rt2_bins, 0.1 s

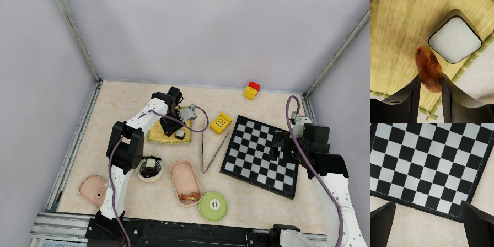R 286 -308 204, 64 1 -77, 1 -100 -1, 86. L 428 141 41, 8 -21 -98, -90 -44 2, 27. Camera -81 45 943, 53 2 -85, 8 -100 2

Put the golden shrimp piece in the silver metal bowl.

0 128 128 128 128 128 128 0 113 133 136 128 129 123 255
